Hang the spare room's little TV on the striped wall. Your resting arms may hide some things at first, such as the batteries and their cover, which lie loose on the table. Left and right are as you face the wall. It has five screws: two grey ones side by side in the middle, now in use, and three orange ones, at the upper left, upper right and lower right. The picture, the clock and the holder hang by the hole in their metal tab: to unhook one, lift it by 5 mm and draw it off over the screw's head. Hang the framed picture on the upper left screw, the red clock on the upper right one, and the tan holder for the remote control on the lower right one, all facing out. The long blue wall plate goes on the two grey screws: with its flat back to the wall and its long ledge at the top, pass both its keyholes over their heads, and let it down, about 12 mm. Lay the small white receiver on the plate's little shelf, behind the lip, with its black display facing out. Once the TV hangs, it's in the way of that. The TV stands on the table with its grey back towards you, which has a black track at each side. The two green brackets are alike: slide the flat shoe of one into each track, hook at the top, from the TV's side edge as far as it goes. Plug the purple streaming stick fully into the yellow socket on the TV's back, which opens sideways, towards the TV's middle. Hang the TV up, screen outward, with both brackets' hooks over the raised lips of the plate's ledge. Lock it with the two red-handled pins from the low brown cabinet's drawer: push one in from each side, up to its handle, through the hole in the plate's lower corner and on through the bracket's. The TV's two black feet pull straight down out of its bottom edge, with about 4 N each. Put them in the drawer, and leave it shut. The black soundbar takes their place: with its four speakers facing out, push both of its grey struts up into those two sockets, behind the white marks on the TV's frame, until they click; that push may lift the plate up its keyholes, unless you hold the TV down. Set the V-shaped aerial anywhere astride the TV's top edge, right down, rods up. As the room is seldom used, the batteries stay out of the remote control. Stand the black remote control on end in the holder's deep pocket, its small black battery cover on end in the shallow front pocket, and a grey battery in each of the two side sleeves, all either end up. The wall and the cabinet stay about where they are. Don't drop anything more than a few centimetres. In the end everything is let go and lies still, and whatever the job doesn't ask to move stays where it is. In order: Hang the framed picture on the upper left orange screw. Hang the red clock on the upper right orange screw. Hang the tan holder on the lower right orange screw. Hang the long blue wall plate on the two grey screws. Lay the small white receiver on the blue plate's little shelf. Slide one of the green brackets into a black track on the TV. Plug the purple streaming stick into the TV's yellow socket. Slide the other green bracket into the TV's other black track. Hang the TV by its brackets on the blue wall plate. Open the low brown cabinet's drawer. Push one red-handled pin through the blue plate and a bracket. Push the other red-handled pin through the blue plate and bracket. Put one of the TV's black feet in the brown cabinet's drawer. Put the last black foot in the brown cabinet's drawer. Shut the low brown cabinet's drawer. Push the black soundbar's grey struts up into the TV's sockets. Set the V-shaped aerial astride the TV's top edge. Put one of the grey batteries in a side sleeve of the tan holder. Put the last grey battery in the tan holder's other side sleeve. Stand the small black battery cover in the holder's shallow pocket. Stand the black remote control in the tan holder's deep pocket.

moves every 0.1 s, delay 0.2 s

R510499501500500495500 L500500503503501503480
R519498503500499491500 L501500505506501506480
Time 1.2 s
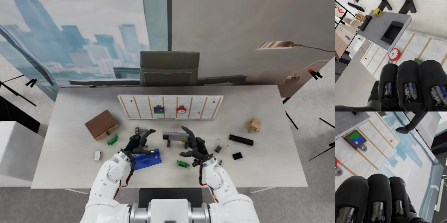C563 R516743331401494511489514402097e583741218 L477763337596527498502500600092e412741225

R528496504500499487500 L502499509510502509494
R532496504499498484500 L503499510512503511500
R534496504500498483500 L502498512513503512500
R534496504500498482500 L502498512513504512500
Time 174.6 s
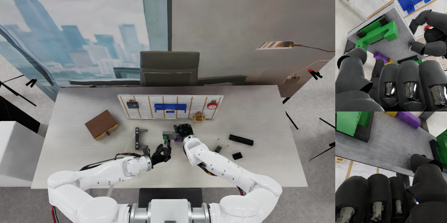C563 R512772353451587507488502401012e601731271 L493784339509549587600497492022e391716274

R500489499 L493477485493496493500
R500478499 L489468479489494489500
R499475502501497501491 L487465478488494487500
R499475506503494501491 L487468482488494487500
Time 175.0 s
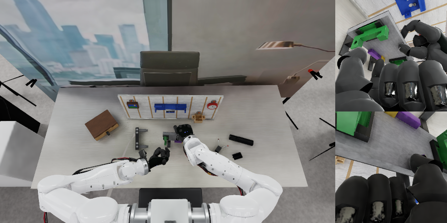C563 R512772352452587505489499401012e602730271 L490775332509559581599485500022e385710269

R500483505503491501491 L487472486488493488500
R500487505503488501491 L487474488488493488500
R502490505503485500491 L487476491488494487500
R503490506503484500491 L486478494489494488500
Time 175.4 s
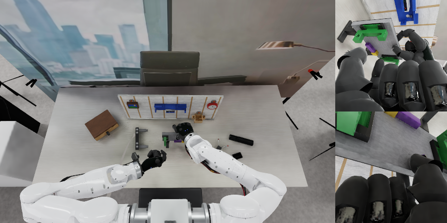C563 R511767351450587497503498400012e605727272 L485762323514573567593467516022e378699260

R503489507502483500491 L486481497489493488500
R503489507502483501491 L487482498488493488500
R502489508503483501491 L486483500488494488500
R502490507503483500491 L486483502489494488500
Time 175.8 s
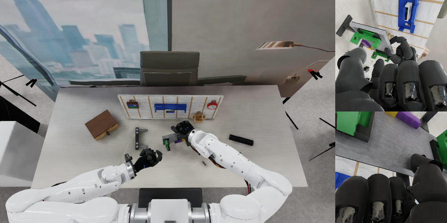C563 R511766350453587485526497404012e607723273 L480756321522580556584456530022e376692254

R501490507502483501491 L486484503489493488500
R500490506502483501491 L487484502489493488500
R499490506502483501491 L486484501489493488500
R498490505502482501491 L486484501489494488500
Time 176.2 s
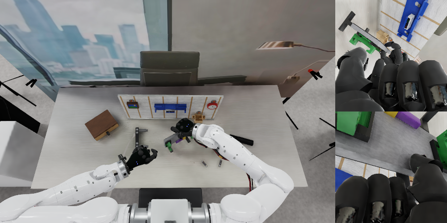C563 R511765350458587473551497414012e608720277 L475750321533585542572449548022e374685249

R497490505502482501491 L486485501489494489500
R497489505502482501491 L486484502489493489500
R496490505501484502491 L487484501488494488500
R496491506501486502491 L487485501488494488500
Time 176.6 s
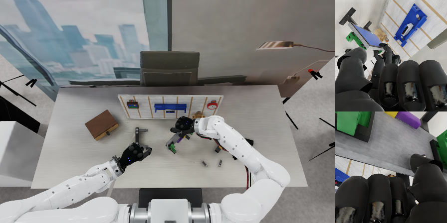C563 R512764349469587461575497434012e604718284 L469743320546584529554448566022e374678243

R496497505501489501491 L486486503489493489500
R496502504502492501491 L487486504489493488500
R496512503501495502491 L487488506489494488500
R496518502 L486490508489494489500
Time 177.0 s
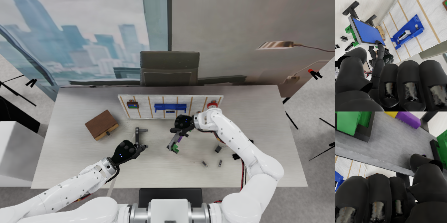C563 R512765350476587457584497446012e600718289 L464739320557580519540453579022e375673239

R496511501e499496504 L485493511488493489500e501492500
R496500500e504489506 L486495513488493488500e500495502
R500493504 L486500515488494488500
R500493504 L486501518489494488500
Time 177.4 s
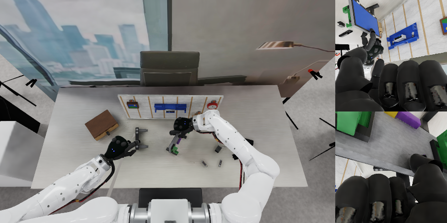C563 R511771350476586455586497449012e598719290 L459735323570571511523463590022e375670237

R498494503 L489503520491495490500
R497494502 L492504518493496493500
R498495502e504489505 L494503515494497495500
R498496502e504487506 L495501512496498496500
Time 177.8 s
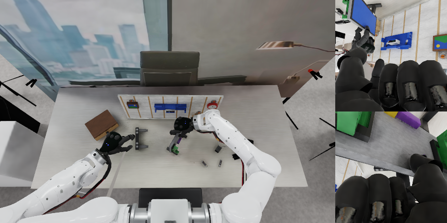C563 R511771350476586456586497448012e599717291 L453737330581559506510477597022e375673239

R502499501 L497500510498498496500
L498501509498498497500
L498502508498499498500
L498501508499499498500
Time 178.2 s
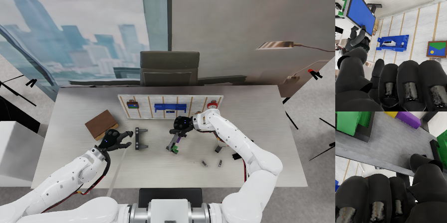C563 R511769351475587457586499448012e599715293 L452738334583555505505482598022e374675241

Re503488505 L498501509499499497500
Re503487506 L498501508498499497500
L499499505
L500498503
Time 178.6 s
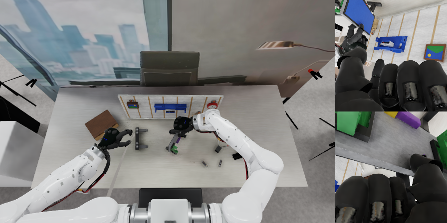C563 R511770350476587456586498449012e600713293 L451740336585552505503486599022e374677243

L500498502
L500498502
L500498502
L500498502
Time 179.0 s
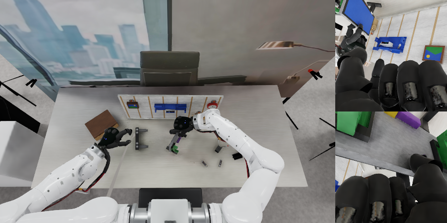C563 R511770351475587456586498449012e600712294 L451740337585552504503486599022e374677243

L501498501
L500499501
hold
hold
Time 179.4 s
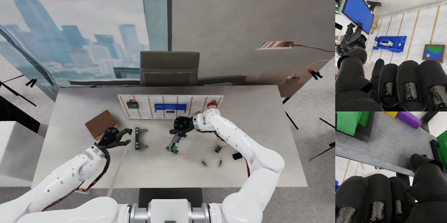C563 R511770351475587456586498449012e600712294 L451739337585552505503486599022e374677243

hold
R499502500501501499491
R499504499
R500506497501501499491
R500507498
R500507498
R500507499e500496503
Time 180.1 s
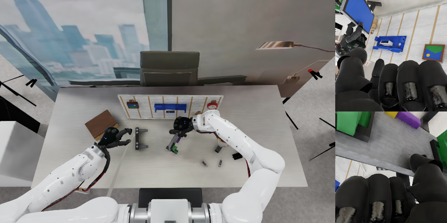C563 R511771351475588458585499447012e600711294 L451739337585552505503485599022e374677243

R500505499e500495503
R501503500
R502503500
R502503500
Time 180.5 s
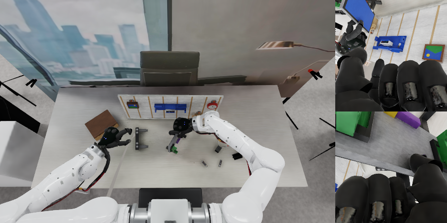C563 R510772350475587458585499447012e600711294 L451739337585552505503485599022e374677243

R502502500
R502502500
R502502500
R501502500
R501502500
R500500500
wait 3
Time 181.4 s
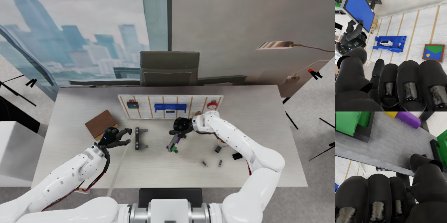C563 R510772351475588458585499447012e600711294 L451739337585552505503485599022e374677243

hold
R499500500500500501516
R499500500500500501516
R499500499500500500511
hold
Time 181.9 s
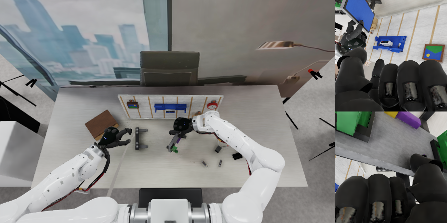C563 R510772351475588458585499447017e600711294 L451739337585552505503485599022e374677243

hold
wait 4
R500493500
R500486501
R501478502
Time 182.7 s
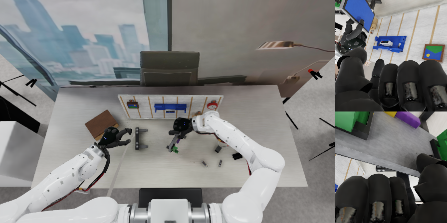C563 R510772350475587458585498447023e601710294 L451739337585552505503485599022e374677243

R501473502
R501483502
R501494502
hold
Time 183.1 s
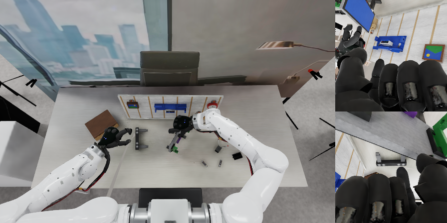C563 R510764350475587458585499447023e603708294 L451739337585552505503485599022e374677243

hold
R508495498499504503500 L505499501503503502500
R515491495499509505500 L509497501505506504500
R522490493498513507500 L513496503506510505500
R525488490498514508500 L515496505508513506500
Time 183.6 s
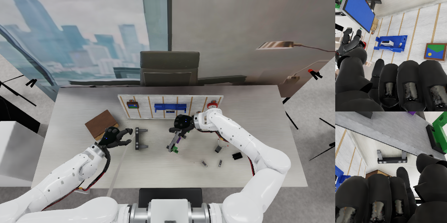C563 R512762350469586460581502442023e606706290 L453739337584554503508482598022e374679244

R528488490498516508500 L517497506510514506500
R528488490497516509500 L518499506510514506500
R529489489497515509500 L518501506509514507500
R529489489497515508500 L518501507509514507500
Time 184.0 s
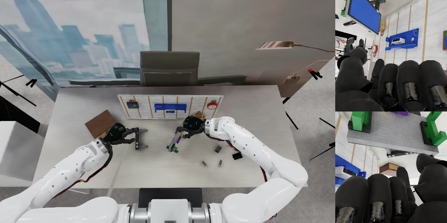C563 R520756347452581465568509427023e615703279 L458738338579561495527473592022e374683249

R528488489497516508500 L518502507510514507500
R528488490498516508500 L518503507510514506500
R528489489498516508500 L519504506509514506500
R528489489497516508500 L519505506510513507500
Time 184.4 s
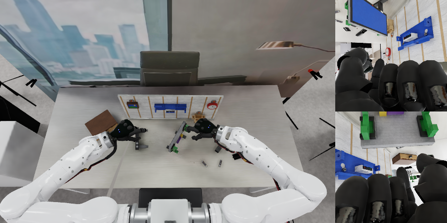C563 R532749343433570477546515412023e623695264 L467740340569572487552464578022e376691257

R527490488496515508500 L519505507510514507500
R527490488497515508500 L519505506509514506500
R526490488497515507500 L519505507510514506500
R525491489497514507500 L519506506510514506500
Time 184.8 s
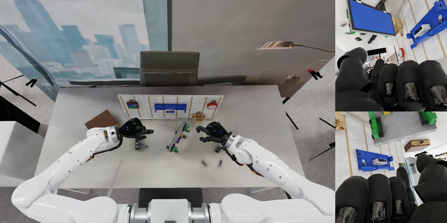C563 R542743340420560491523517404023e626686253 L474743342558580485570461560022e380697267

R520493491498511506500 L520506507509514506500
R516495492498509504500 L520507506509514506500
R509498495498505502500 L520507505509514507500
R503501498 L520507505509515507500
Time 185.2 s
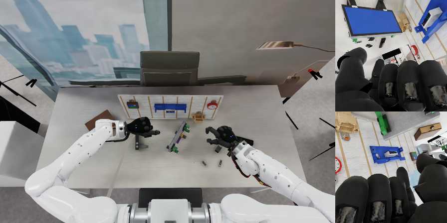C563 R550739337415553502507516401023e627679246 L481746344547587485583462541022e384701276

L520506505509515506500
L520507505509514506500
L520509505509514507500
L520509504509515507500
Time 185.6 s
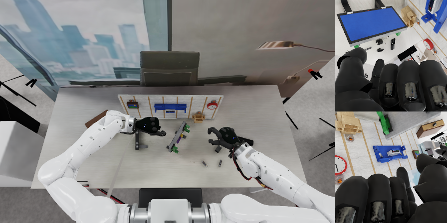C563 R551739336415552504504515401023e627677245 L488749346535593489593467517022e392703286

L520509504509515507500
L520510504509514507500
L520512504509514507500
L520513505510515507500e527487524
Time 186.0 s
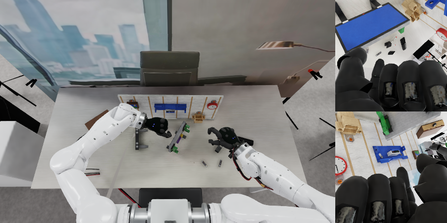C563 R551739336415552504504514401023e627677245 L496754348522598497597478489022e402702297

L520514505510515507500e528486523
L518515504509514507500
L512510502505508505500
L509509502504506504500
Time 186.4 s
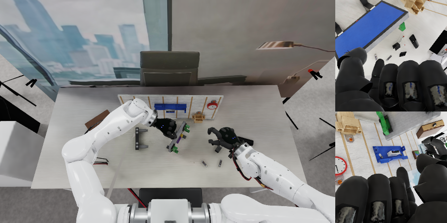C563 R551739336415552504504514401023e627677245 L504759350513599507594490467022e412698306

L508510503505507504500
L509510501504507503500
L507508501504506502500
L504506501502503502500
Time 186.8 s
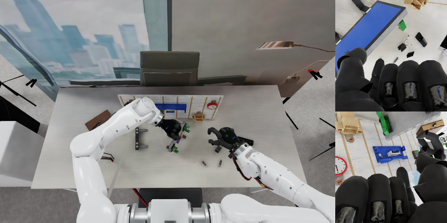C563 R551739336415552504504514401023e627677245 L508762351509599512591497458022e418697309

L503505500502503502500
L503506500502503502500
L504506500502504502500
L505507501502504502500
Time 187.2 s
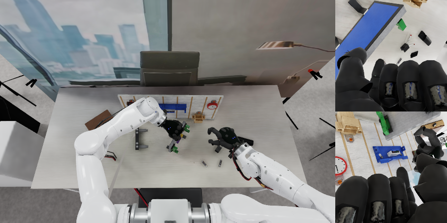C563 R551739336415552504504514401023e627677245 L509764351507599515589501454022e422697311

L504505501502503501500
L501503500
hold
hold
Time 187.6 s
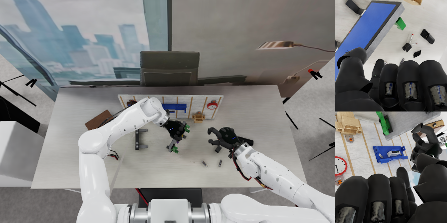C563 R551739336415552504504514401023e627677245 L511766351506598517587503450022e425697312

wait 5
L500506500
L500511500
L500513499
L501508499
L501507499
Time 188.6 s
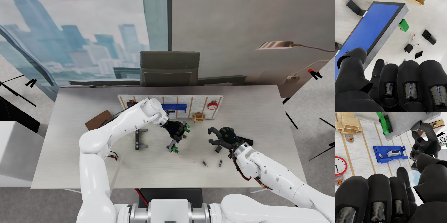C563 R551739336415552504504514401023e627677245 L511769352506598518587504450022e425697312

L501507499
L500509499
L500509499
L500507499
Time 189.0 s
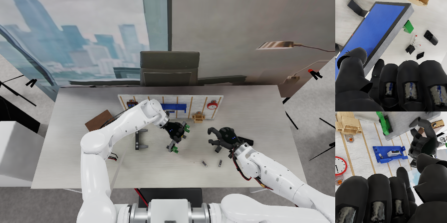C563 R551739336415552504504514401023e627677245 L511771352506598518587504450022e426699312

L501504499
L501502499
L501501498
hold
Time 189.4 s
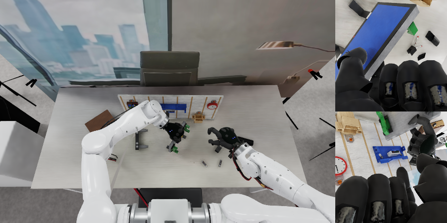C563 R551739336415552504504514401023e627677245 L510773352506598517587504450022e426699311

L501501499500500500477
L500501500500500500477
L500500500500500500491
L500500500500500500491
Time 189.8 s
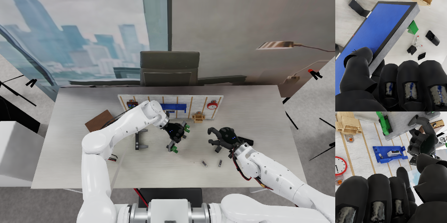C563 R551739336415552504504514401023e627677245 L511773352506598517587504450012e426699311

L500500500500500500491
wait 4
L500489500
L500477499
L501474500500496499491
L500479501501492499491
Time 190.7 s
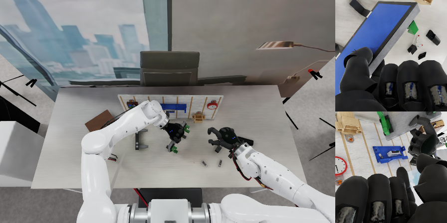C563 R551739336415552504504514401023e627677245 L510770351505598516586504450012e424699311

L498485497501488499491
L498487495500486499491
L498488493500484499491
L499487493500482499491
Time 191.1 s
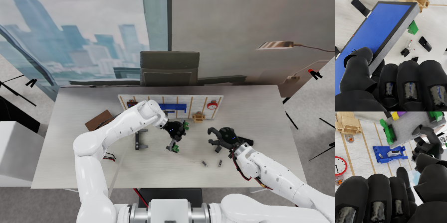C563 R551739336415552504504514401023e627677245 L510765350502598518594504465012e417699308

L498487491500482498491
L498487491501483498491e479504486
L498488492501482499491e482499489
L497488494501482500491
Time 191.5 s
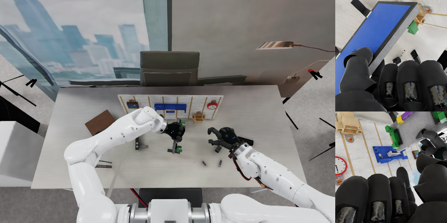C563 R551739336415552504504514401023e627677245 L509760347499598518600503492012e409704302

L497488494501482499491
L498487495501482499491
L498488496501482499491
L499489498501482499491
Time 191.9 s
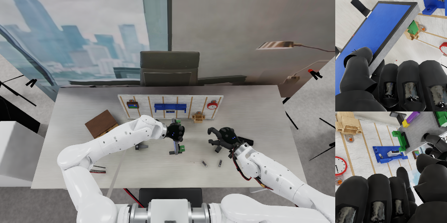C563 R551739336415552504504514401023e627677245 L508757345493598517598504520012e404705298

L499490500500482499491
L499491501501482499491
L500491503501482499491
L501492502500483498491
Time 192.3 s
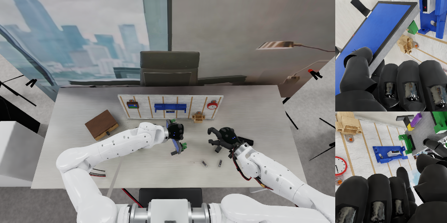C563 R551739336415552504504514401023e627677245 L506754345489598515590503543012e403707296

L501492506501483498491
L501493507501482499491
L501494509501482499491
L502494511500483499491
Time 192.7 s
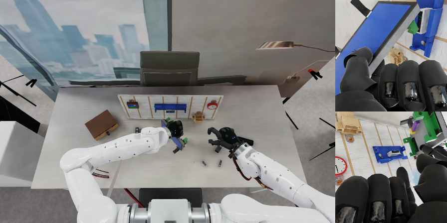C563 R551739336415552504504514401023e627677245 L505752347486598513575503566012e406710297

L501496513500482499491
L501496515501481499491
L501497515501482499491
L501497516501482499491
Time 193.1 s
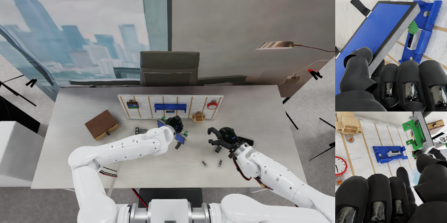C563 R551739336415552504504514401023e627677245 L504751353483598508551502586012e414713300

L501497517500482499491
L501497517500482499491
L500496517501482499491
L500496516501482499491
